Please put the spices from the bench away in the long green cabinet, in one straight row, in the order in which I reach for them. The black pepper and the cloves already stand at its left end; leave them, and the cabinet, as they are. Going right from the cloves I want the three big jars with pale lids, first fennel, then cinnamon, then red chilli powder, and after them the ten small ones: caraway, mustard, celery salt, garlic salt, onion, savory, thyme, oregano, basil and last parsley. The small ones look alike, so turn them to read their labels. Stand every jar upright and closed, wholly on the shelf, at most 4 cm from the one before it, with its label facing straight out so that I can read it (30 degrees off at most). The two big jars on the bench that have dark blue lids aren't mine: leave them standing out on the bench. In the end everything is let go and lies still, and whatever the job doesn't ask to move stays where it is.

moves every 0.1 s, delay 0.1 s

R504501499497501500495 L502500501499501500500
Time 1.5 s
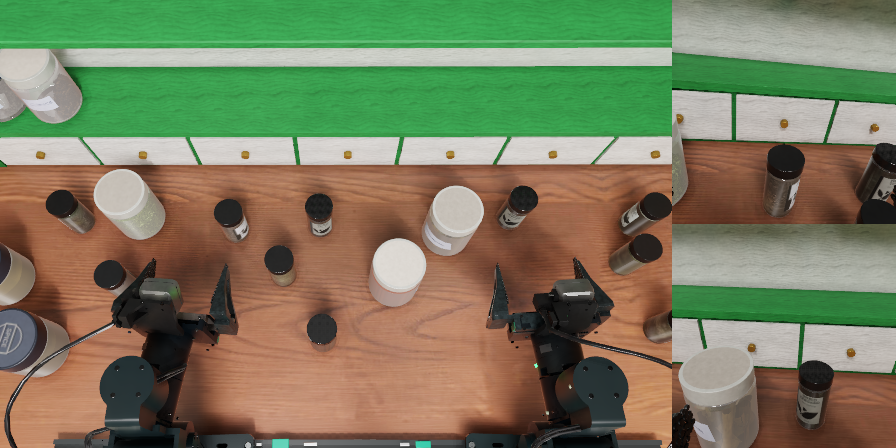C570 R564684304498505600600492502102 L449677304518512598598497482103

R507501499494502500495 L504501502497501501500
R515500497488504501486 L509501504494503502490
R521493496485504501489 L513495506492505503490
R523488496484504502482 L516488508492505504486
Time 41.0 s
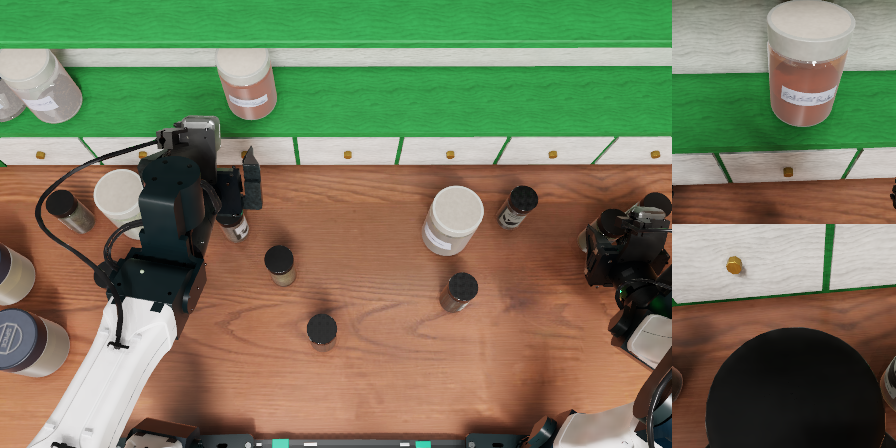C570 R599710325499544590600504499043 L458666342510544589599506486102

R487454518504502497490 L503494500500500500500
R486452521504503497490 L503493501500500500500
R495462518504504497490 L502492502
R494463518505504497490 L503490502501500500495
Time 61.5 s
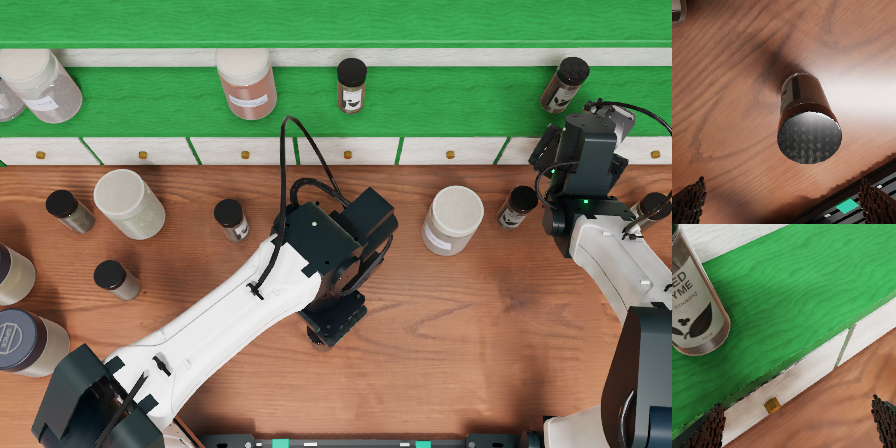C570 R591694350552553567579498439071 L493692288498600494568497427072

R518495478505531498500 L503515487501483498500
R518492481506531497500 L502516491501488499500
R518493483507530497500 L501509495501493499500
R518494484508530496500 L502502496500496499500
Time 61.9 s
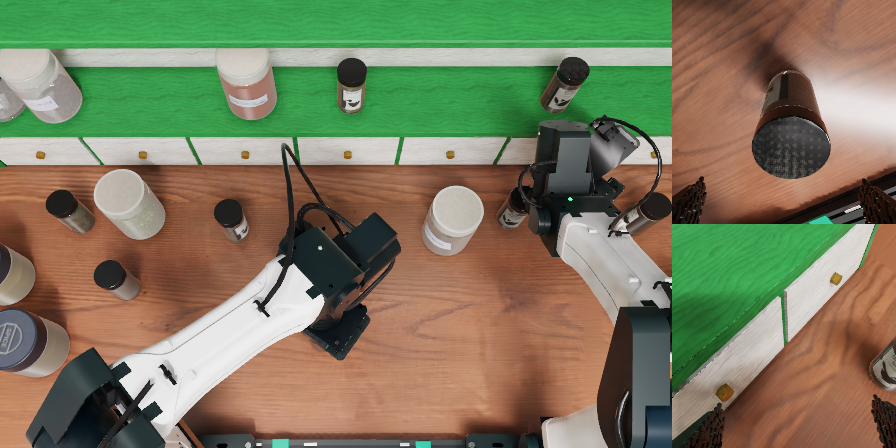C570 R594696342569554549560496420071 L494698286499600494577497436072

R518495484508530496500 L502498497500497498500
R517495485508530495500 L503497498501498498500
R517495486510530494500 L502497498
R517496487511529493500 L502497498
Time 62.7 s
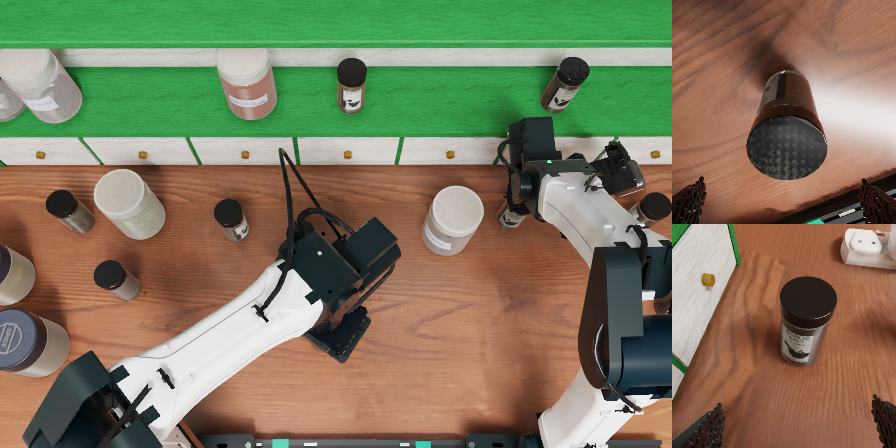C570 R601703331587549509514494401071 L494698285500600495578497438072

R515495500508509495500
R517496500505507495500
R518498500503505496500
R517499500502504496500
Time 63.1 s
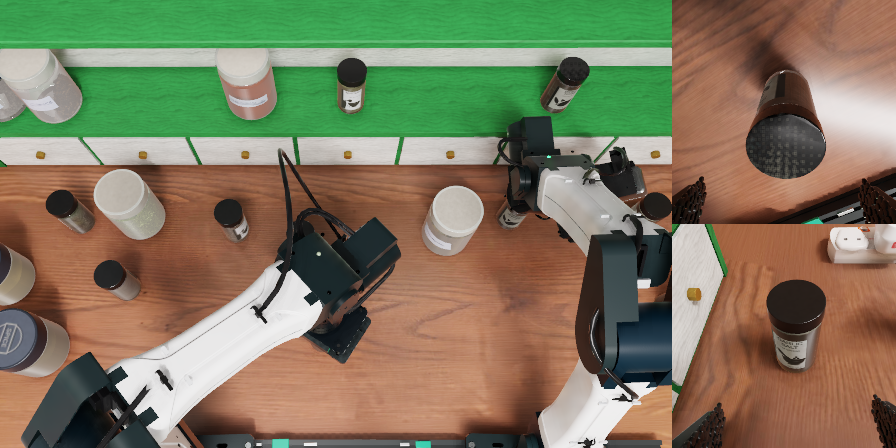C570 R603704332588548507508500400071 L494698285500600495578497438072

R516500499500503496500
R515502497498503496500
R513503495497503496500
R511501495497502496500
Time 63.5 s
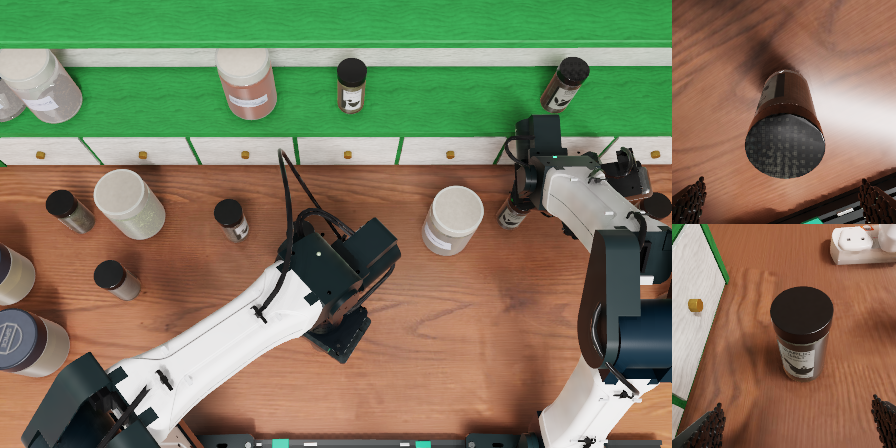C570 R605705332588548506506502400071 L494698285500600495578497438072

R510499496498502496500
R510498495497502496500
R510498494497502496500
R510498495497502496500
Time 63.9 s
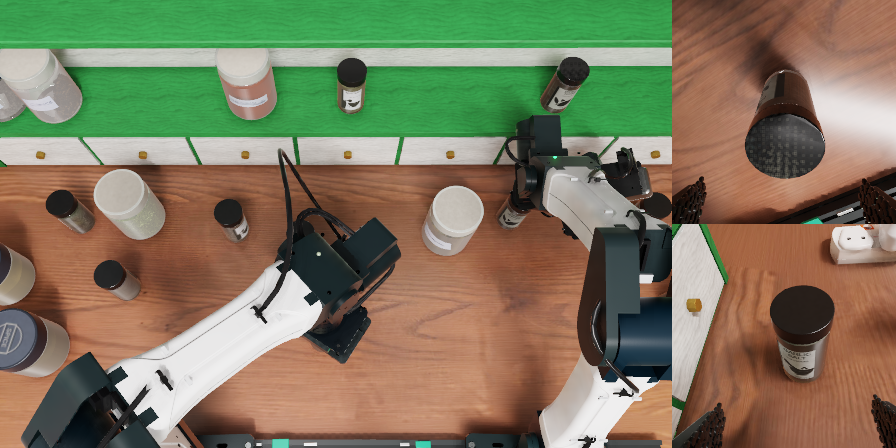C570 R606705333588547506505502400071 L494698285500600495578497438072

R508499496497501497500
R504500497
R502500498
hold
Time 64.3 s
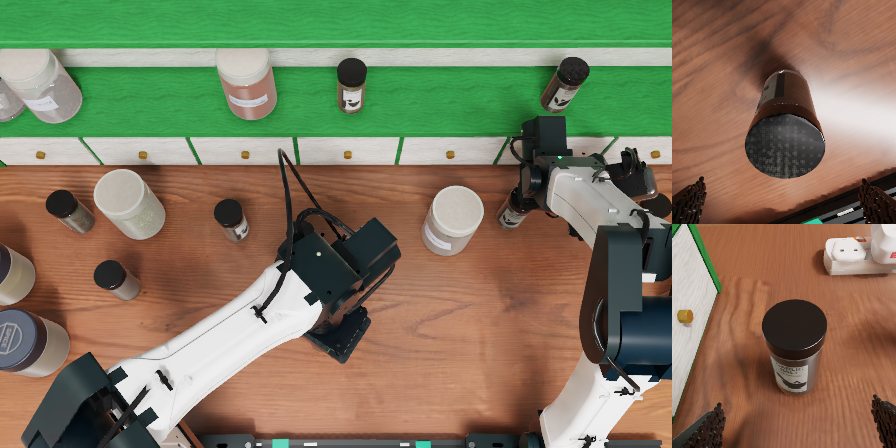C570 R608704332589545504505500400071 L494698285500600495578497438072

hold
hold
hold
hold
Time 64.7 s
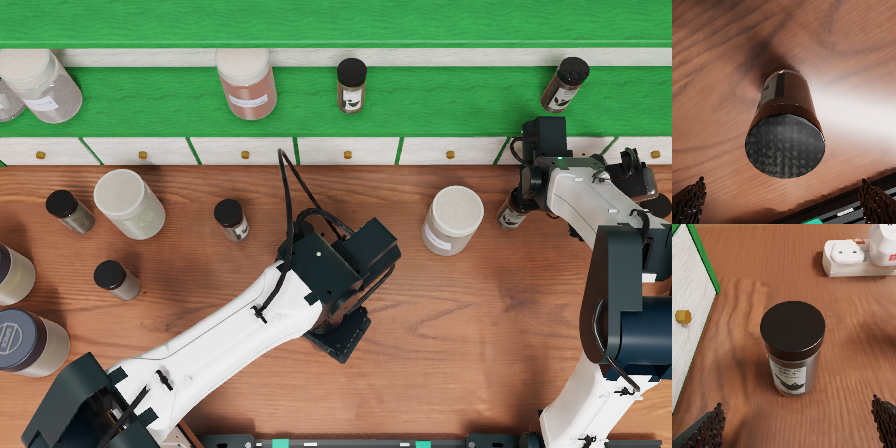C570 R608704331590544504505499400071 L494698285500600495578497438072

hold
R502504500501502500500 L500501500500498500500
R505507500 L500502500500495500500
R511514501501505499500 L501504501500490500500
R516519501501506498500 L501506501500485500500
R521522502501507497500 L501510501499481500500
R522518504502507497500 L500514500499480501500
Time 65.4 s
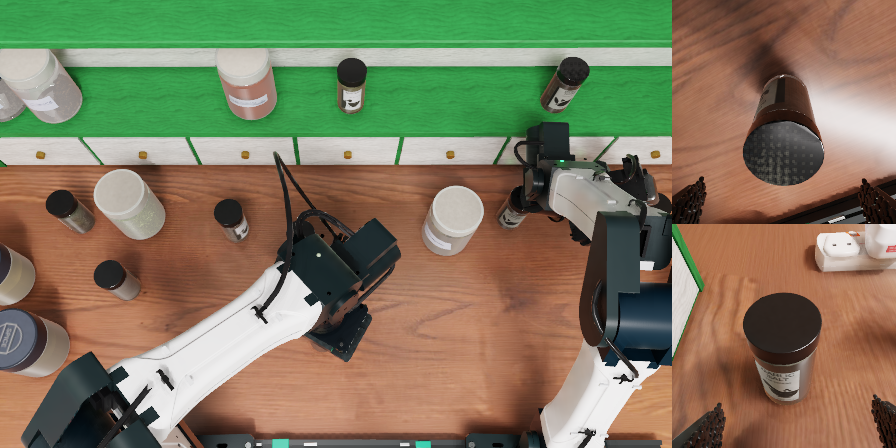C570 R613712330590543498499497400071 L494699286502600497584497447072

R516508504503505497500 L499512500498484501500
R515502507504502498500 L498515500498489502500
R515498510505501498500 L498518500498492502500
R515501505 L497520500498494503500
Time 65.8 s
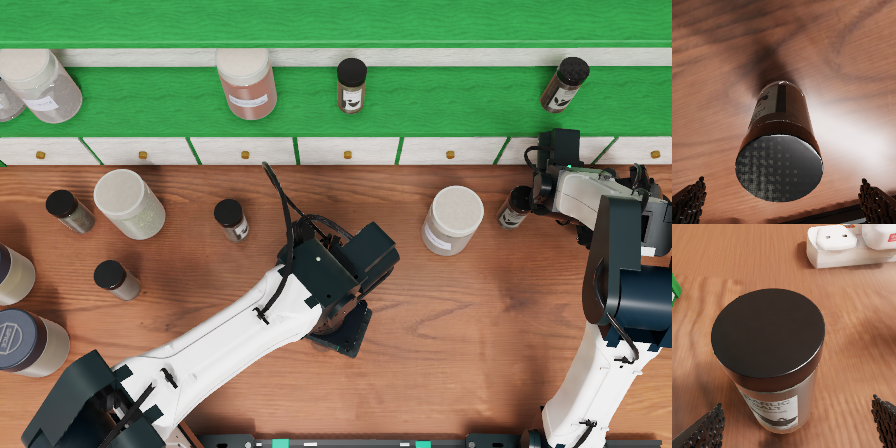C570 R619715331591542496495502400071 L495702287504600498590496457072

R513504502 L497520499497495503500
R509505501 L497517499497497503500
R508506500497499500500 L497515499498498503500
R507506499497499500500 L497514500498498503500
